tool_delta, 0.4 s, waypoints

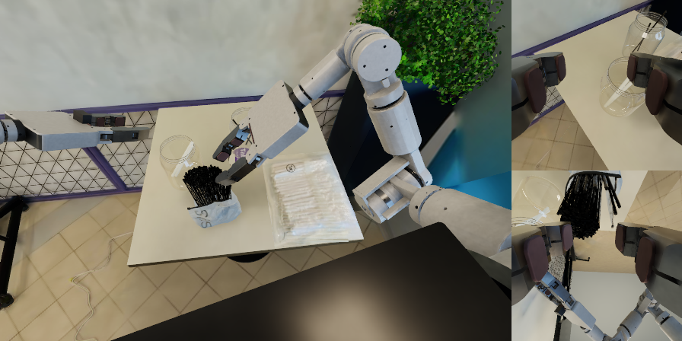R -100 550 423, -67 73 -12, 16 -1 -99, 72. L -392 537 583, 43 59 68, 84 1 -54, 100. Base. Head -19 55. Camera 820, 0 80 60, 100 0 0

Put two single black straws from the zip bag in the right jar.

R499500501500500500501 L500500500500500500499 B491491505 E500499
